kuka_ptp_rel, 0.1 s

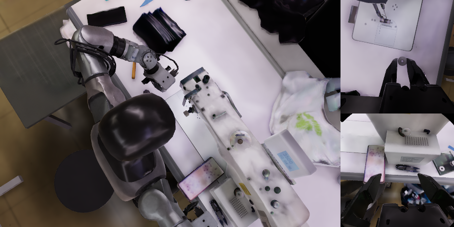R joints 62 -107 39 -29 49 -63 -33, 76 -264 93, 67 6 -74, 8 -100 0, 81. L joints -50 95 -75 -21 -42 10 -32, 189 169 40, 10 -50 -86, -98 -21 1, 19. Camera 55 -92 1051, 10 16 -98, 85 -53 0

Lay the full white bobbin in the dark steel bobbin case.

R: GRIP(81.8)
L: PTP_REL {A1 0.31, A2 1.15, A3 -0.32, A4 -1.62, A5 0.30, A6 0.99, A7 0.72}
L: GRIP(11.9)
